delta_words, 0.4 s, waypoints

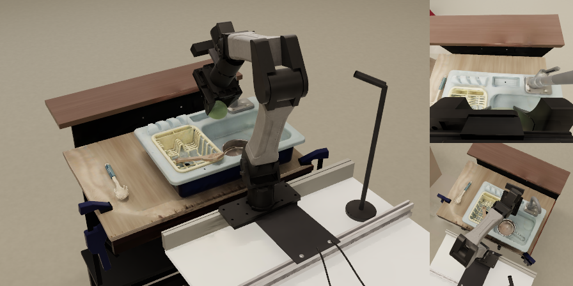R 2 767 1278, -32 83 46, 84 3 53, 49. Camera 911, 0 57 82, 100 0 0

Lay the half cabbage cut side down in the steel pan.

R right 35 down 13 near 36 tipnear 20 ccw 1 tipright 15 close 13
